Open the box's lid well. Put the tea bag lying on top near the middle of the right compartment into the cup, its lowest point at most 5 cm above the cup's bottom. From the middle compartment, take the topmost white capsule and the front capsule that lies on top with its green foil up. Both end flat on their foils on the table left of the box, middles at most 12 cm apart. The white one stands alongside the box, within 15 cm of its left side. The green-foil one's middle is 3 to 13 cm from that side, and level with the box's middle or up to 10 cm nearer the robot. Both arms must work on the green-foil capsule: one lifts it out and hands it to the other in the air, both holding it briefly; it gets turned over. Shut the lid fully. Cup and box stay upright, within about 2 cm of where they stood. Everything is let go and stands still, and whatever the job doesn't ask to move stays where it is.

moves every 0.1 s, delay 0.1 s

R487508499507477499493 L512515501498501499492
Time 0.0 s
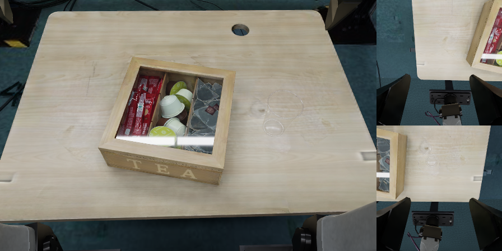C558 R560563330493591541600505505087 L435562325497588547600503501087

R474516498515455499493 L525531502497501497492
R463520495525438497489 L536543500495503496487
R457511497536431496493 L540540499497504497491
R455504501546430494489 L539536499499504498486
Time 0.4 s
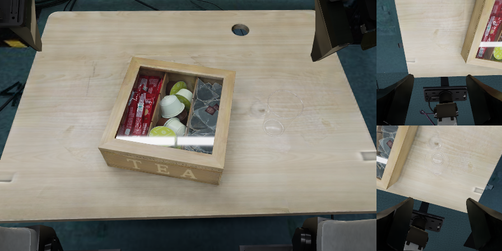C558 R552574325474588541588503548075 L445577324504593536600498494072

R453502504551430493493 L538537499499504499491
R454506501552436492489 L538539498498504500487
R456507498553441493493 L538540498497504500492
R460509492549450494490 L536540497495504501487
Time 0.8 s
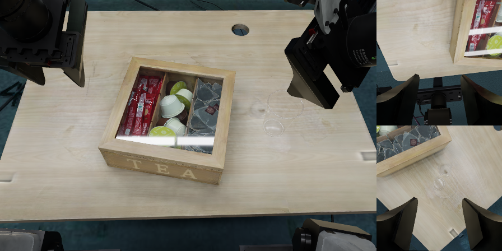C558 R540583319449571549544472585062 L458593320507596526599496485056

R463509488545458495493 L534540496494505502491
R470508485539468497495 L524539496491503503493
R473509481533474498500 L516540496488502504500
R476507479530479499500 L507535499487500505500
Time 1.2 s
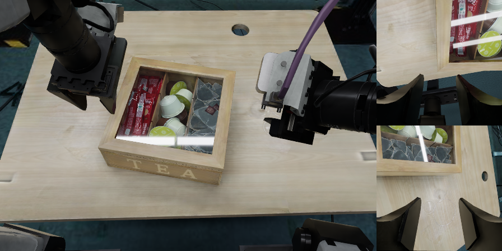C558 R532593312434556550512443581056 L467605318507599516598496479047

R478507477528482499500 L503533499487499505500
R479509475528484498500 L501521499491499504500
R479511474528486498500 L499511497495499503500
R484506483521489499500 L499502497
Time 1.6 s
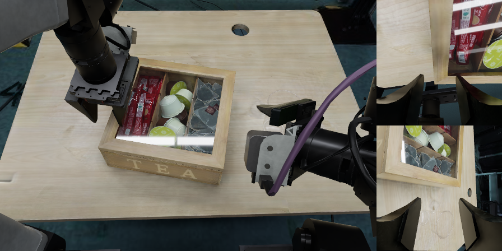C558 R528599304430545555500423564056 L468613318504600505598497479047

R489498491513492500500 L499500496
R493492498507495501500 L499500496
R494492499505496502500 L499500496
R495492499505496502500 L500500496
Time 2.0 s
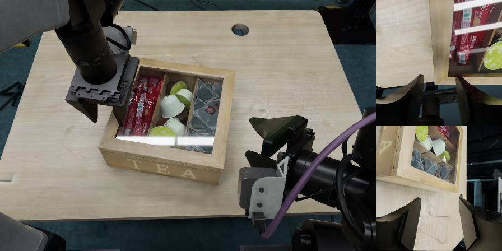C558 R526601302428542555497418558056 L468613318504600506598498480047

R495493499504496502500 L500500497
R496494499504497501500 L499500497
R497496499503498501500 L499500498
R499498499 L499500497
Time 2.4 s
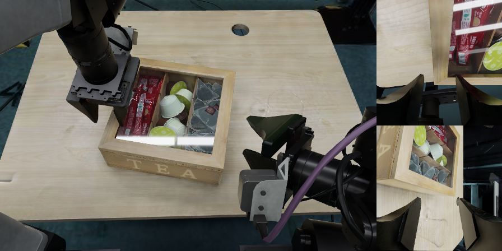C558 R525599302426539554496417555056 L468613318503600506598498480047

L499500498
L499500498
R501502500 L499500497
R501502501 L499500498
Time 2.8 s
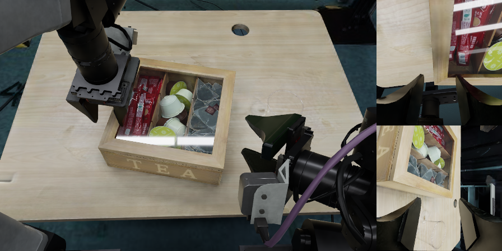C558 R524599301425538553496416554056 L468613318503600506598498480047

R501501501 L499500498
L499500498
hold
hold
hold
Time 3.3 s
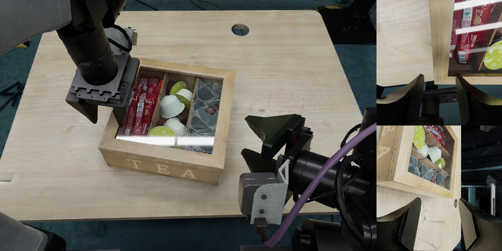C558 R524599301425538553496416554056 L468613318503600505598498480047

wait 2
L500503499
L500506498498500500500
L500506498
L500509498497500500500
L500510498497500501500
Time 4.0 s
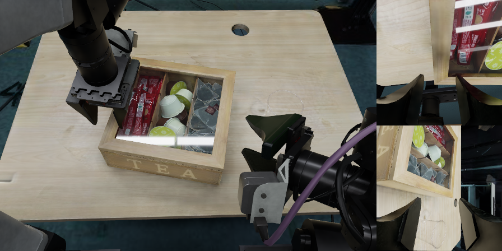C558 R525599301425538554496416554056 L467614317502600503598499480047

L501511498496500501500
L501511499496500501500
L501511499496500501500
L501510499496500501500
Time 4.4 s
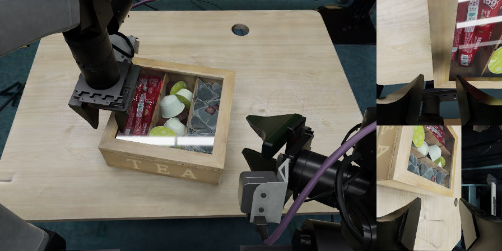C558 R525599302425539554496416554056 L467617317501600498598499480047

L501510500497500501500
L501510500497500500500
L501507500
L500500500500500500500
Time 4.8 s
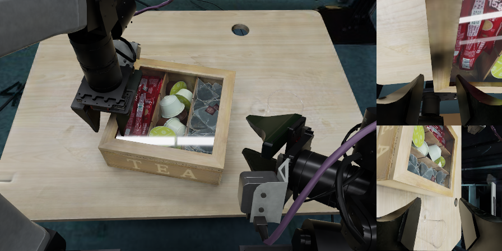C558 R525599302425539554496416554056 L467619316500600495598499480047

hold
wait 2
L500500500500500500464
L500500500500500500464
L500500500500500500477
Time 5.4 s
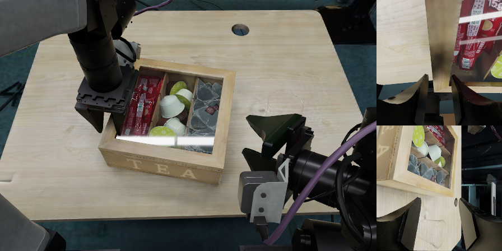C558 R525599302425539554496416554056 L468619316501600495598498480023

L499500500500500501488
L498500500500500501487
L498500500500500501487
hold
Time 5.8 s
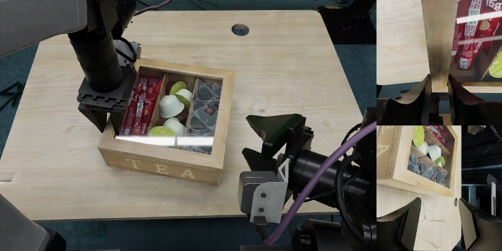C558 R525599302425539554496416554056 L468619316501600495598498480024

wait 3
L498497499
L498493498
L498485497
L498477497
L498469499502500501490
L499463502503500500490
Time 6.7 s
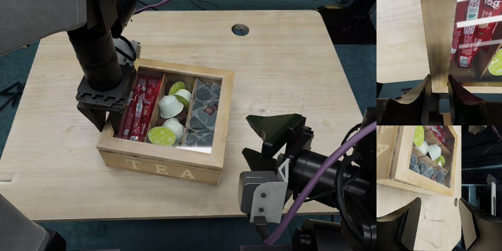C558 R525599302425539554496416554056 L467617316500600494598499480024

L500462506505500499490
L501462509507500499490
R499499504501498500500 L502467511508500498490
R497498508503497499500 L503471512509500498490
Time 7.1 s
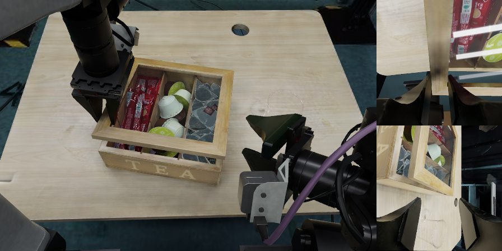C558 R525599302425539554496416554056 L467609317499600495598499480024

R494496518504501500500 L502478511508500498490
R491494527504506501500 L502482510508500498490
R484500526502506502500 L502485509507500498490
R481505524500506502500 L502486508507500498490
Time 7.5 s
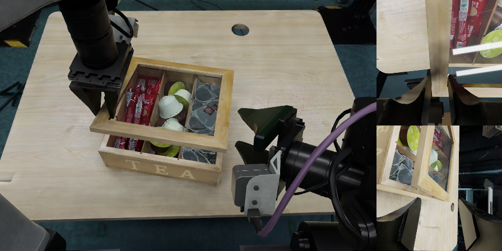C558 R520598305423537551493415552056 L467607318500600495598500480024

R485507520497505502484 L502486508507500498490
R487506515496503503484 L504486508507500498490
R491499511498501504485 L507488505506500496521
R492492507501499505494 L508490503505499496521
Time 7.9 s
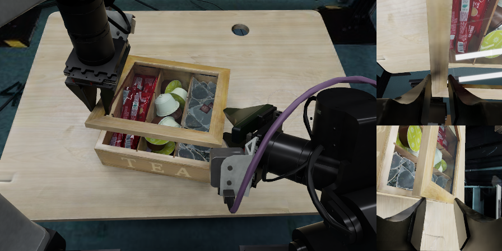C558 R516602309426542552495419559039 L465606320496600498598503479027

R493490505503499505500 L507482505508500495517
R494487505505499504500 L505477507510501495500
R494483505505499505500 L491479513511508494500
R493481506504499507500 L476485517512515494500
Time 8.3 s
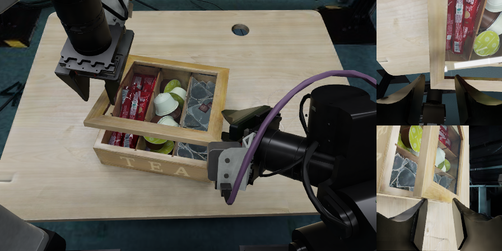C558 R516603309425543551497421562036 L466598322500600510598502479044

R493471510501499511500 L461492520511519494507
R493461514499500515500 L454497524511520495507
R494445523497502520500 L453501523510516495508
R495432531497503523500 L453503522509512496500
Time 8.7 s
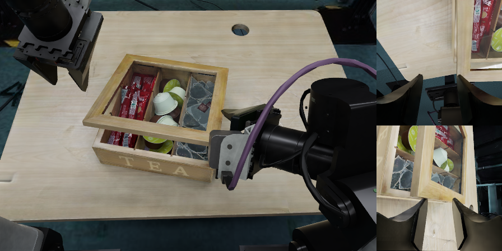C558 R516601311424542549506429570036 L450595326504598518596501470051

R497426541495505526500 L470504517507510496500
R499427546493505527500 L488504514505509497500
R501434550489505529500 L502504513504509497500
R502440551486505530500 L505504512504507497500
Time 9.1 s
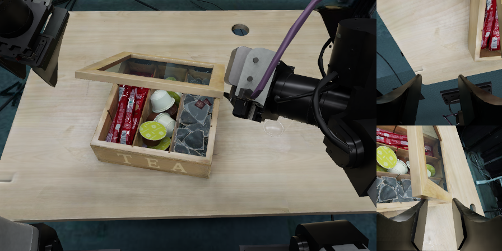C558 R517584326421532552529445578036 L441594327506598521595501467053

R504449552481505531500 L505504512504505497500
R505456553477505531500 L504504512504504497500
R507464553475504531500 L503505510503503497500
R508471553475503530500 L502505506501502498500
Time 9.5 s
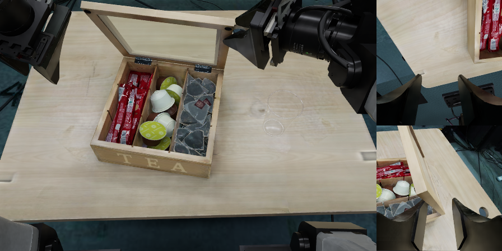C558 R519575344417522551547479585036 L442594330508597524593501464053

R508480551475502528500 L501505502
R509485549475502527500 L500506500
R508490544477501524500 L525508501502523502500
R509494540479501522500 L550510502505547504500
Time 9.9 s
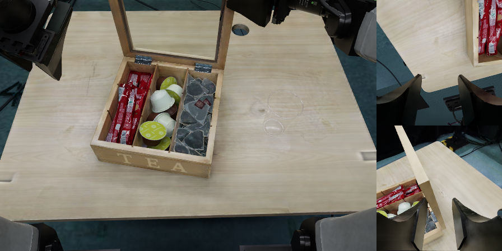C558 R522573362414514550552517584036 L443595331510596526592501460053

R508498534482501519500 L573510501508562504500
R508501531484500516500 L579505500511565503500
R507503524488500512500 L576502499513562501500
R506503519492499508500 L575500499514560500500
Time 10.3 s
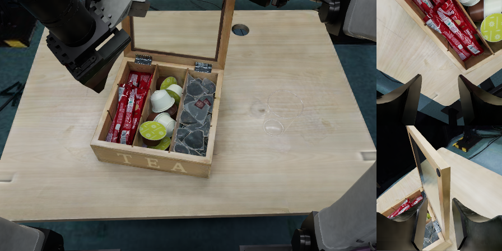C558 R524576373413509549548542577036 L468600331523595520548507412053

R510501507496498505512 L575501499514558499500
R515499500500497503512 L576503499514557499500
R535502493500500501508 L577507498513555499500
R552508489499502499500 L577508499513553498500
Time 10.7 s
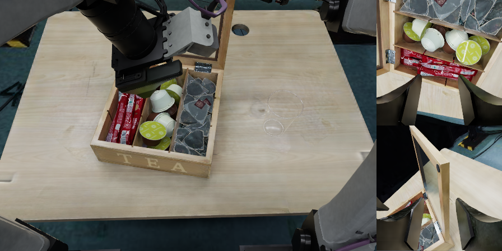C558 R528576374412507548545546576047 L492602329534593513490518402053

R555516474487513495500 L570507500511545498500
R548522459475521491500 L563506502510537497500
R534513442472522486500 L543513503504524499500
R529504434473521480500 L526522502499514502500
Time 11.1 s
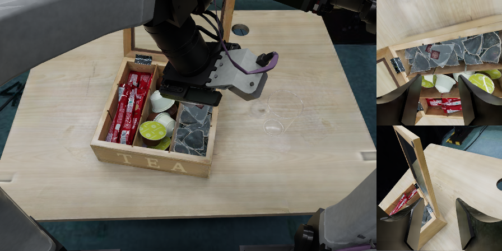C558 R545578367423519560560552560047 L511607328539592504451524416053

R525507431471516477500 L511529502495506504500
R522512430467511475500 L506532501493503506500
R514514427462501475500 L505520500495502503500
R507515420458494476500 L505508500497501502500
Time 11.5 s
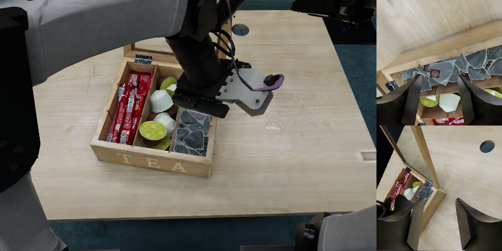C558 R552575352439549563579547540047 L512619329533594495446515417053

R504508435462488479500 L505497500
R502507452465484483500 L505494500
R500512466472486489500 L504496499
R497514470479490494500 L504496499
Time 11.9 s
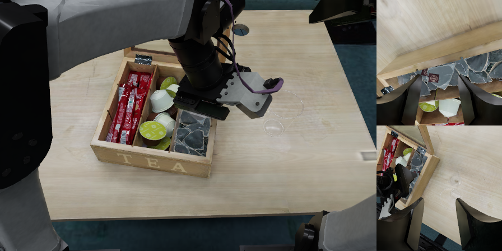C558 R554572344447573543584539537047 L513618329533594496446515417053

R496511470485494498500 L503497498
R496505477490496499500 L501499498
R496503484493497500500 L499502497
R496502487494497500500 L498502497
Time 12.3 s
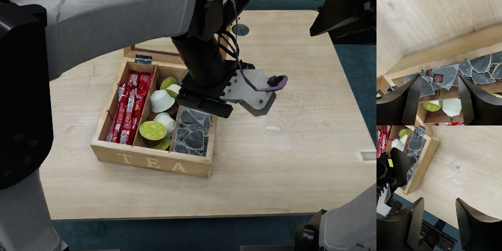C558 R554575340448578534584540536047 L514617330534594496445517418053

R496502490495498500500 L498501498
R497501493496498501500 L498501498
R498502496 L498500498
R500502498 L498500498
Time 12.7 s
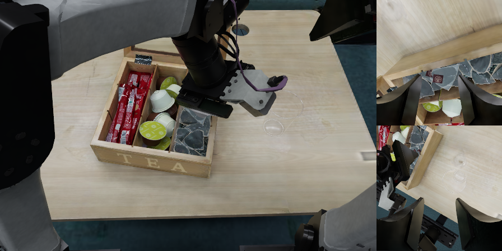C558 R553575337447579530583542536047 L514618330534594496445516418053

L498500498
hold
hold
hold
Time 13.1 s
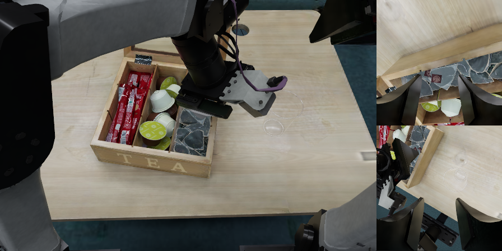C558 R553575337447579529583542536047 L514618329533594495445515418053

hold
hold
L499501506500499499484
L499501512501498499484
L498502517501497499471
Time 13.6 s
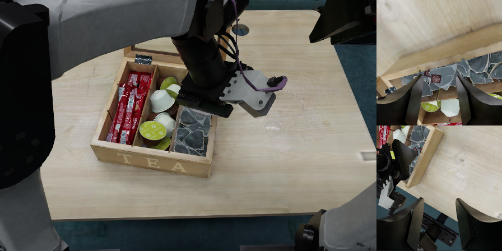C558 R553575337447579529583542536047 L514618330534594495445515418038

L497502520501496499481
L495503522501495499475
L495503521501496500486
L496507516500497500493
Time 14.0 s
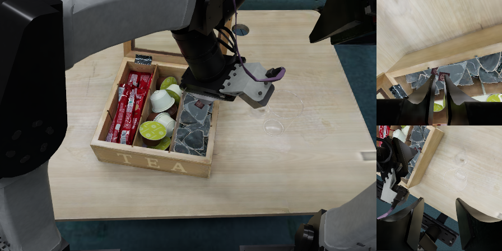C558 R553575337447579529583542536047 L514619335534594496448516416002

L497510512499498501500
L497513508498498502500
L498514507498499502500
L497510506
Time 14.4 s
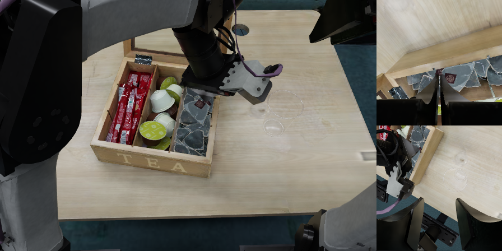C558 R553575337447579529583542536047 L514622337533594495449513415002

L497505505
L500501505
L504500504501501499500
L507500502
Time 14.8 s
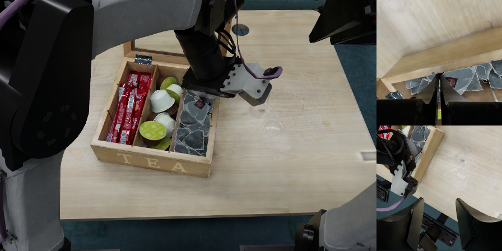C558 R553575337446579529583542537047 L514623337532594494449512415002

L508502500501502500500
L510502499
L512501498501503500500
L510501499
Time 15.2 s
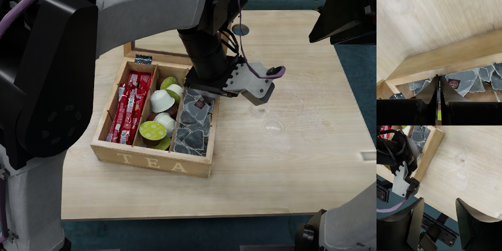C558 R553575337446579529583542537047 L515623337532595494448512415002

L510501499501503499500
L507495499503502498505
L505489498504501497505
L502487496504502497517
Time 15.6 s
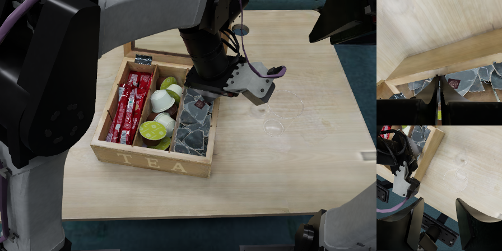C558 R553575337446579529583543537047 L515623337531595493448511415003

L499485493504502497516
L497484490504502496528
L496484489504502496519
L494485489504502497530
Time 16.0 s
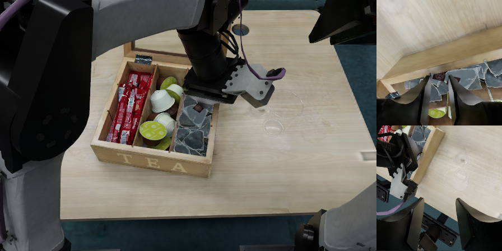C558 R553575337446579529583543536047 L514622334531595493448510415036

L494486490504502497519
L496489493504502498512
L498490496504502498500
L500491499504502498500
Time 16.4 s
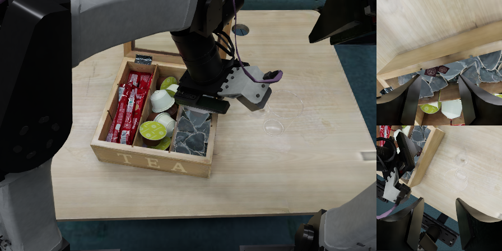C558 R553575337446579529583543536047 L512620332531595493448511416055

L499492499504502498500
L499492499504502498500
L499492499504502498500
L500492500504502498500
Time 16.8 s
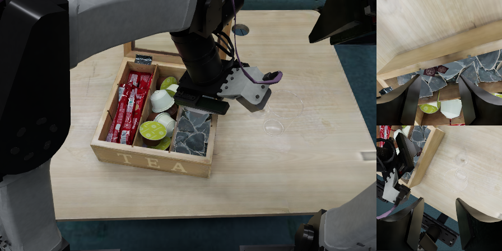C558 R553575337446579529583543536047 L512620331531595493447511416055

L502494502503501498500
L502498503
L501501502
L501502501
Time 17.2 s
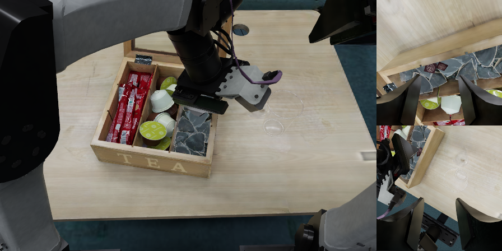C558 R553575337446579529583543536047 L512618331533594495446514417055

L500502501
hold
hold
hold
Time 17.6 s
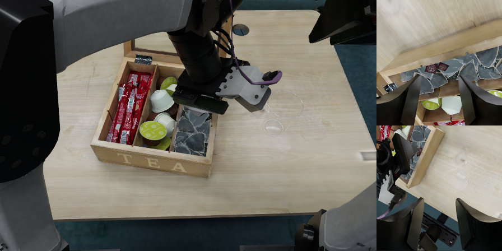C558 R553575337446579529583543536047 L512618331533594495446514417055

L496503498
L493506496498499501500
L493509495497499502500
L495507497497500502500
L499506498
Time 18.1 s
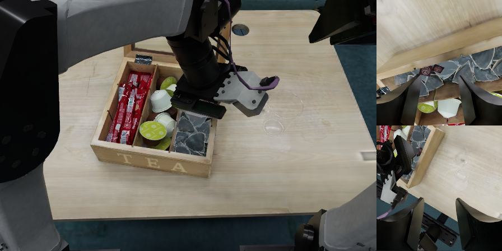C558 R553575337446579529583543536047 L511620330532595493446512417055

L501507498498501502500
L505507497498502501500
L509507496498503501500
L512507497499503501500
L514507498499503501500
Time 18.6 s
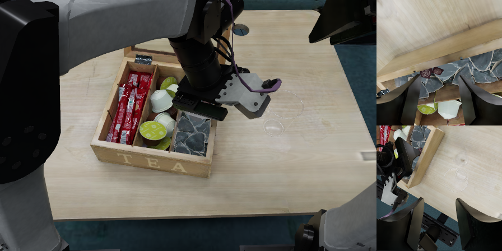C558 R553575337446579529583543536047 L513620329531595492444512418055

L514507499499503501500
L514507501499503501500
L511507502
L508507503
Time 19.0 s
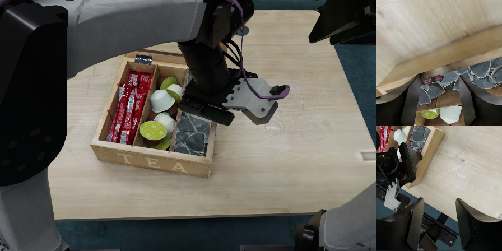C558 R553575337446579529583543536047 L516621327531595492441512420055

L505507504
L504506504
L504507504
L504507503
L502506502
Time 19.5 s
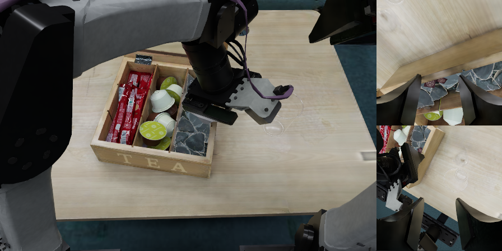C558 R553575337446579529583543536047 L517621329532595492441513420055

L500506499
L499506498
L498506497
L498505497
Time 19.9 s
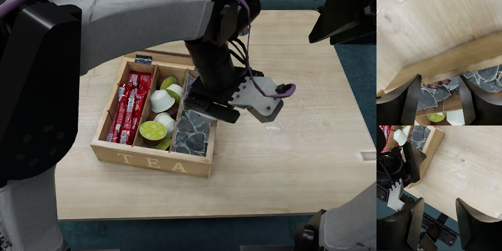C558 R553575337446579529583543536047 L518621329532595492441513421055

L497505498
L500505496
L504506494498501501500
L506506492498502501500
L509506491499503501500
L512506489498504501500
L515506487498505500500
L518506486497505499500
L519506484497505498500
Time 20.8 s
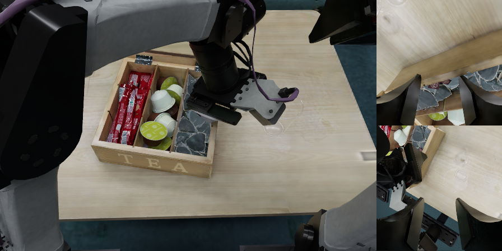C558 R553575337446579529583543536047 L519621329528596493438513422056

L518504486497504497500
L516503487496503497500
L514502489496502497500
L513501490496502496500
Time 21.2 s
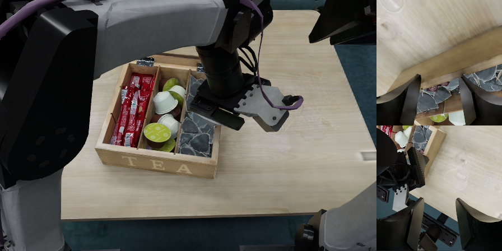C558 R553575337446579529583543536047 L520622327527596492436511424056

L513501490497501496500
L512501490497501496500
L512501490497501496500
L512501490497501496500
L514501488497502496500
L515501487497502496500
L516501486497503496500
L518501485497503496500
L516501486496503496500
